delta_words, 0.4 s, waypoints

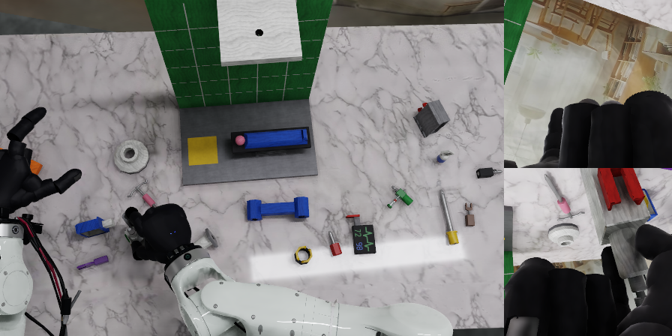R -222 1001 174, -76 65 -6, 7 -1 -100, 21, tips -14 -141 196, -3 -163 187, -30 -137 94, -13 -136 82, 2 -128 80. L -336 857 288, 71 48 51, -50 -16 85, 95, tips -78 105 188, -69 223 185, -29 139 85, -18 136 76, 1 130 70. Camera 1124, 0 96 29, 100 0 0

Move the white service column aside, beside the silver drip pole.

R away 1 tipaway 0 open 17t495506503i495491505 L right 0 tipaway 0
